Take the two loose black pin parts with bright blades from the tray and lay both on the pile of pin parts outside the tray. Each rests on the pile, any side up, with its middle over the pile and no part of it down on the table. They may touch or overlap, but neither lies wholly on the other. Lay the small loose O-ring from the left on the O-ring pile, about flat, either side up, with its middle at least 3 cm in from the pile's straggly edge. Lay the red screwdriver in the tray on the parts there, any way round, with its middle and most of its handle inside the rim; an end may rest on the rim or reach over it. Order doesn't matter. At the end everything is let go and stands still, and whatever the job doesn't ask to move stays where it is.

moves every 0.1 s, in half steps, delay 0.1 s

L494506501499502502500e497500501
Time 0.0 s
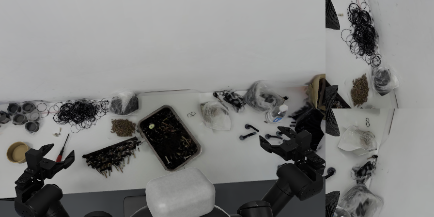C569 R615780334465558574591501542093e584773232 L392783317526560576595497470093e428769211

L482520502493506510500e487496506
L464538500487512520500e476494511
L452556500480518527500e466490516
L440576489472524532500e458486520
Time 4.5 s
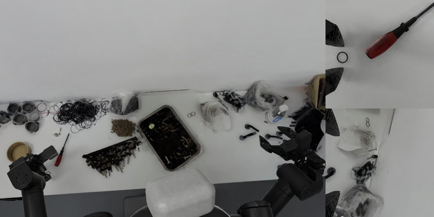C569 R615780334465558574591501542093e584773232 L355833293499600499560500420036e398752220

L502508501
L503506502
L504506501e495494497
L503506502e494492498
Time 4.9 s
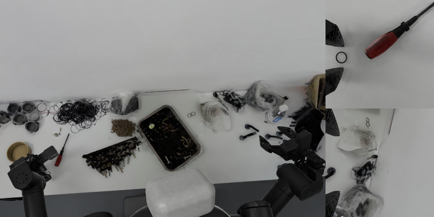C569 R615780334465558574591501542093e584773232 L356834293500600500561500420036e398752220

L499506497
L501508498
L502508497
L500500500
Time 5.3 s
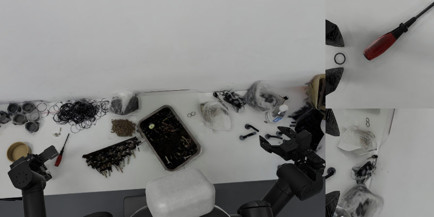C569 R615780334465558574591501542093e584773232 L355835294500600500560500420036e398751220

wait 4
L500502500500500500494
L500502500500500500494
L501502498500500500488
L501502498500500500488
L501502498500500500488
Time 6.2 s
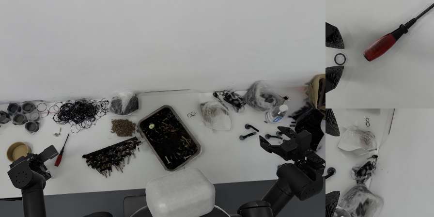C569 R615780334465558574591501542093e584773232 L355834294499600500560500420027e397751221

L502502497500500500488
L502502497500500500488
L502502497500500500489
L501502498500500500494
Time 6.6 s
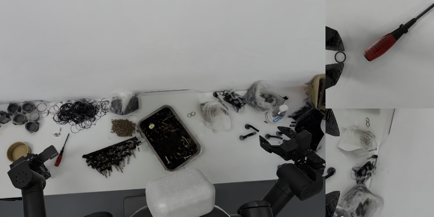C569 R615780334465558574591501542093e584773232 L355834294499600500560501420020e397751220

L503502499500500500494
L503482499500500500494
L503462499500500500504
L498434503
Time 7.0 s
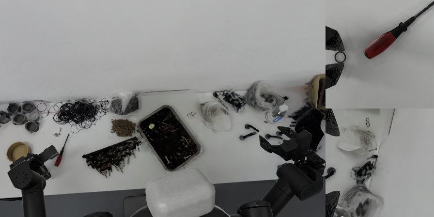C569 R615780334465558574591501542093e584773232 L356832293500600499560500420020e397750220

L495418504
L494416506
L495420504e471460486
L496452502e478468490
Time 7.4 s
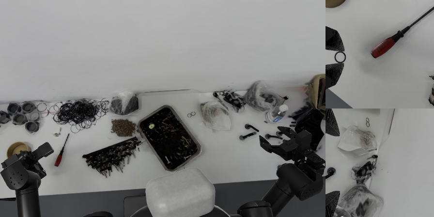C569 R615780334465558574591501542093e584773232 L356818293500600500561500420020e395747217

L493482500
hold
hold
hold
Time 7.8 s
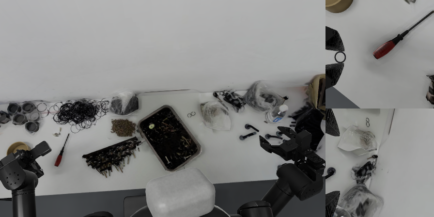C569 R615780334465558574591501542093e584773232 L355814293499600500560500420020e392744216

L498500506e502504504
L493504522503504502500e507514514
L489512546508510505500e517528528
L491522568512514508500e526540544
L502526592513520509500e535546564
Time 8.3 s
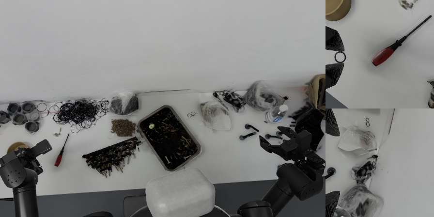C569 R615780334465558574591501542093e584773232 L353815299496600503556505417020e395747221

L518526615513526509500e542546582
L538524635513530506500e547540600
L559516654513536506500e551530615
L580502665510542507500e554516622
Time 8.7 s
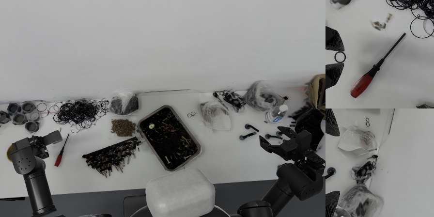C569 R615780334465558574591501542093e584773232 L355820318490599511540514410020e401755234

L599486670509546508500e555500624
L607472666509548508500e553486619
L606462649507546507500e550476607
L596456623506538506500e542470590
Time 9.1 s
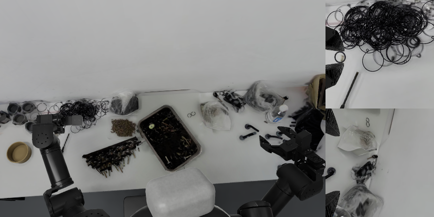C569 R615780334465558574591501542093e584773232 L372819350488597519508521402020e412756258

L577460594506530506500e533472567
L549472556505518503500e520482539
L521488523502506501500e508492517
L504496508
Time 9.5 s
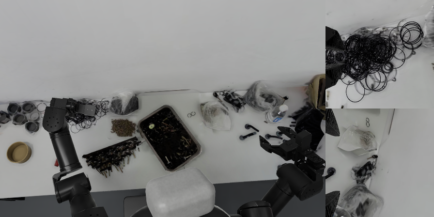C569 R615780334465558574591501542093e584773232 L387812368488596525486523404020e419751271

L502498504
hold
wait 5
L498512503
L497524505
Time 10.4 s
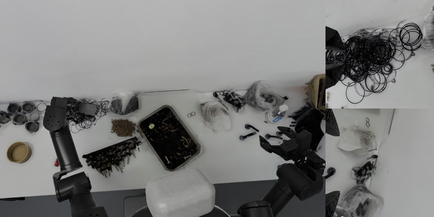C569 R615780334465558574591501542093e584773232 L388812370488596525485524404020e419751272

L497530505
L498518503
L496518502
L494522506
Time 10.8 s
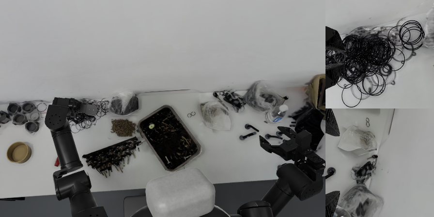C569 R615780334465558574591501542093e584773232 L388817371488596525485524404020e419750273

L495528504
L494528506
L495520504
L493520503
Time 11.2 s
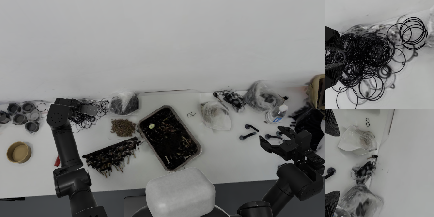C569 R615780334465558574591501542093e584773232 L387822372488596525485524404020e419748275

L493524507
L492528504
L494516501
L494512501
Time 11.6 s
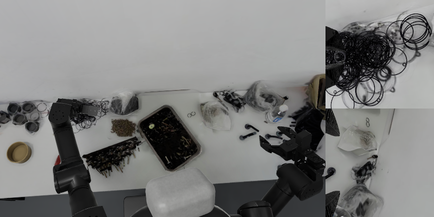C569 R615780334465558574591501542093e584773232 L387827373488596525485524404020e420744279

L492516504
L494512501498500499521
L497502498498500499521
L496498499500500500516
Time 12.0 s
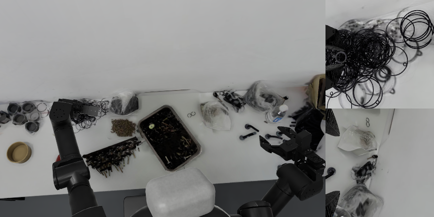C569 R615780334465558574591501542093e584773232 L386830374489596525485523404029e420741281

L496498499500500500506
L497500498
L497498498
L497500498
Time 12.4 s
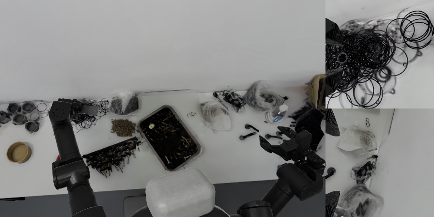C569 R615780334465558574591501542093e584773232 L386829374489596525485523404040e420741281

L497500498
L497488493
L499472490
L499458487
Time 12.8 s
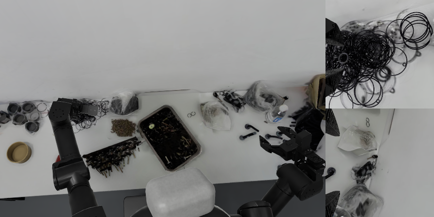C569 R615780334465558574591501542093e584773232 L387828374489596525485523404040e420742281

L501450484
L501446484
L503444485
L500466493
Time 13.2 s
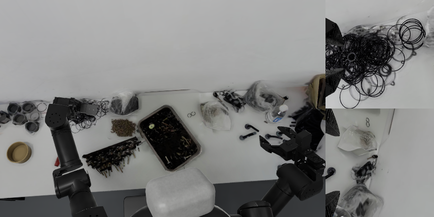C569 R615780334465558574591501542093e584773232 L388817370489596524485523404040e419749274

L498490499
L499502497
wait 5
L498502496e501504496
L491500496502494501500e497504493
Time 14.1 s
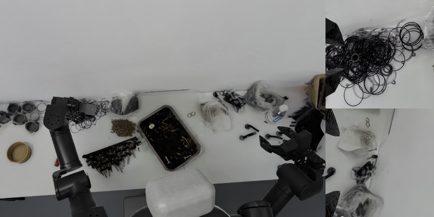C569 R615780334465558574591501542093e584773232 L388814370489596525485523404040e419750273

L480498494503488499500e494504491
L472496489503484499500e489504488
L462494485503478499500e487504484
L455494480503474499500e483504482
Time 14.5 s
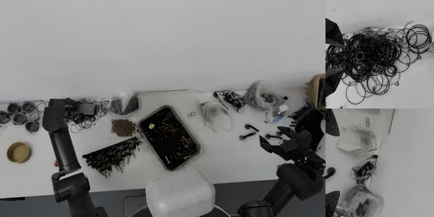C569 R615780334465558574591501542093e584773232 L384814369487596526495525403040e418751271

L452494475501470498500e483504479
L449494469502466497500e479504477
L451494465502466497500e478506471
L452498457502464497500e478504469
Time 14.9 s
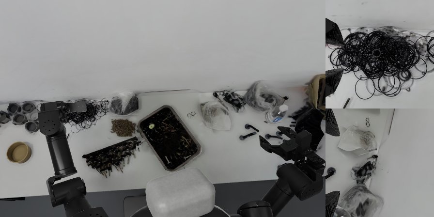C569 R615780334465558574591501542093e584773232 L374813364485596524518527405040e414751266

L454498453502462494500e476504467
L459502446500460493500e474502466
L465502444500460493500e474500466
L473506439500462493500e475500465
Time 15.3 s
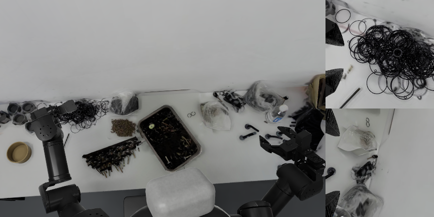C569 R615780334465558574591501542093e584773232 L366813354484596521547526416040e409752260

L478508435498462492500e475498465
L483510431497462491500e476496467
L490512431496462488500e476494467
L497514431496464488500e478492469
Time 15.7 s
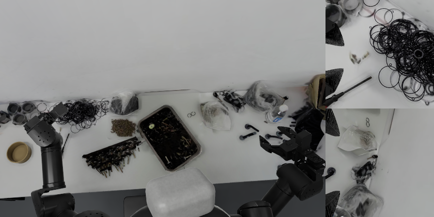C569 R615780334465558574591501542093e584773232 L362815340487598516571521433040e404752253

L502514432494466491500e478492471
L507516431492466490500e480492472
L512516434492470490500e482490476
L513514437492472490500e482490476
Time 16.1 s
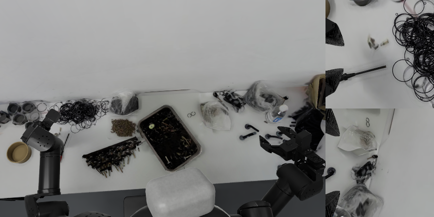C569 R615780334465558574591501542093e584773232 L363818326492599509588511453040e400750248

L514512442491474492500e484490480
L514510449493478493500e488492482
L514508457494482494500e489494483
L511506462493486496500e490494486
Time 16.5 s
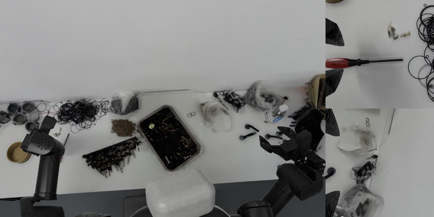C569 R615780334465558574591501542093e584773232 L366820315498600503595503470040e398749244

L509504472495490497500e494494491
L505502484498494499500e496496495
L502500494e498498496
hold
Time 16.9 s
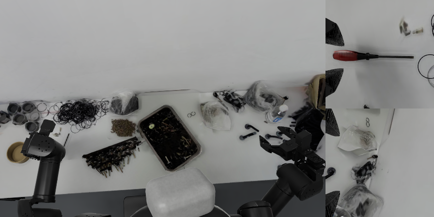C569 R615780334465558574591501542093e584773232 L368821310500600500597500476040e396748242

hold
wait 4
L498510499
L498518496
L501524496
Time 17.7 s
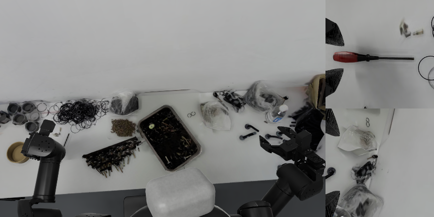C569 R615780334465558574591501542093e584773232 L367822310499600501597501476040e396748242

L501520496
L501518498
L501516498
L503516499498502499500
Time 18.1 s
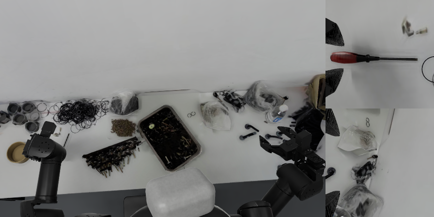C569 R615780334465558574591501542093e584773232 L367826310499600500597501476040e398750241

L503514499
L503514499
L502512501
L502510501
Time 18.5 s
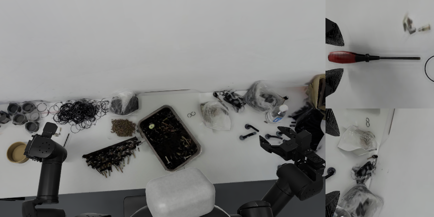C569 R615780334465558574591501542093e584773232 L367828309499600499597501475040e399751242

L502508501
L503510502
L503510502
L503510502
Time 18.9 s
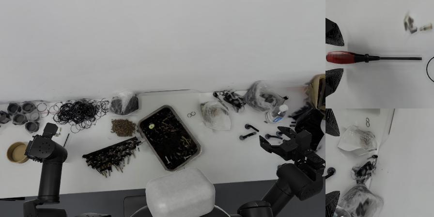C569 R615780334465558574591501542093e584773232 L367830309499600499597501475040e400751242

L501510503
L502510504
L503510502
L503510502
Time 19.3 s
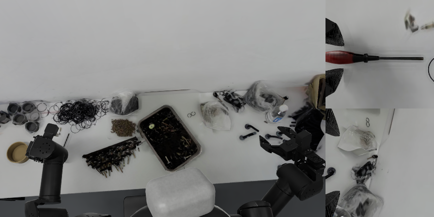C569 R615780334465558574591501542093e584773232 L367832309499600499597501475040e400752242

L502508501
L502504501
hold
hold
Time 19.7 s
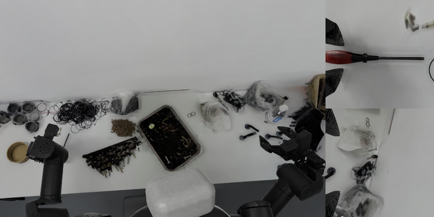C569 R615780334465558574591501542093e584773232 L367833309499600499597500475040e401753242

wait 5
L502500501500500500492
L502500501500500500492
L500500500500500500484
L500500500500500500484
L500500500500500500484
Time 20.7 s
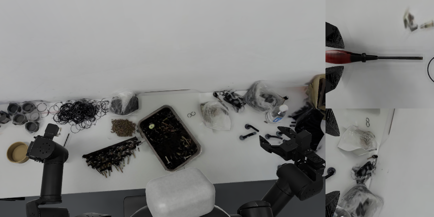C569 R615780334465558574591501542093e584773232 L367833310500600500597500475027e401753243

L500500500500500500485
L500500500500500500486
L500500500500500500492
L500500500500500500492
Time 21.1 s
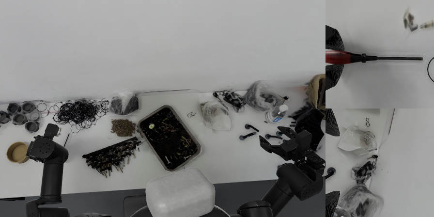C569 R615780334465558574591501542093e584773232 L367833310500600500597500475023e401753243

L500484500500500500492
L500468500
L496448499
L495438497
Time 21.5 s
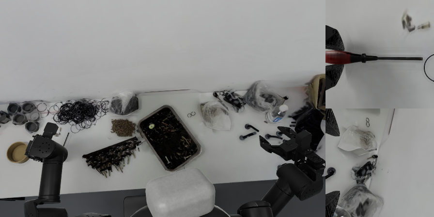C569 R615780334465558574591501542093e584773232 L368829310501600500597499475023e399751242

L494428498
L494422498
L494428498
L494434501
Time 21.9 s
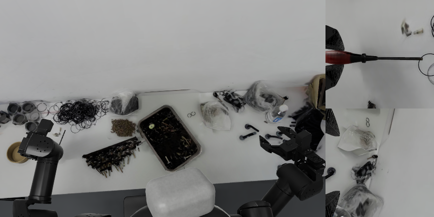C569 R615780334465558574591501542093e584773232 L368815309501600500597499476023e393744241

L494462501
L494486501e487480498
Le491488499
L496496499
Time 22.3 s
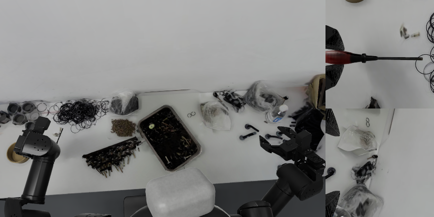C569 R615780334465558574591501542093e584773232 L368809309501600500597499475023e390739240

hold
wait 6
L509504504501502498490e502502501
L535514516501510496490e508510510
L575528532498522492490e519522522
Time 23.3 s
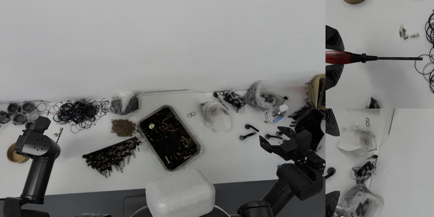C569 R615780334465558574591501542093e584773232 L368809310500600500596500474023e390739241

L617542548497532486490e531532537
L654544561497542483490e539536550
L684538570499552483490e549534561
L709528575501562484490e558532569
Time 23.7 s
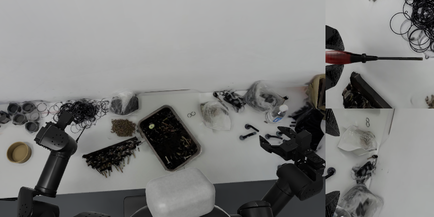C569 R615780334465558574591501542093e584773232 L392817320509600497587491451023e396745249

L726514574502568487490e565526579
L740498569505574489490e573518586
L741482556507578493490e575506585
L729470541508580498490e577496584
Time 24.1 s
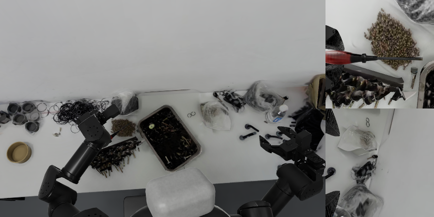C569 R615780334465558574591501542093e584773232 L437819334515599493553487416023e409749264

L713462525511578502490e576486581
L691460511513574506490e573478574
L663462499513568509490e568474564
L633466491512560510490e560472554
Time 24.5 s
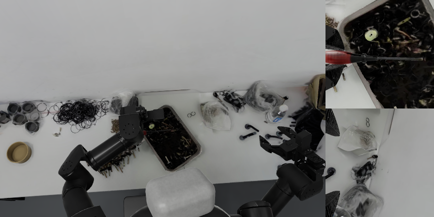C569 R615780334465558574591501542093e584773232 L478812338509599495502494400023e423747279

L600472489511550512490e551474543
L571480490508538510490e538478532
L542488491503522507490e524486518
L517494497502508504490e511494509
